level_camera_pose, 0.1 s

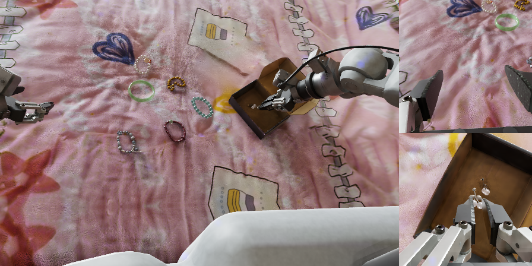R 332 793 520, -41 90 17, 39 0 92, 14. L -228 676 406, 30 71 64, 90 0 -43, 69. Camera 873, 16 87 46, 98 -18 0
R583698380459590517539500592014 L443669351530571564590500457069

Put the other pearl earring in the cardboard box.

R584705380460590517539500592000 L443669351530571564590500457070
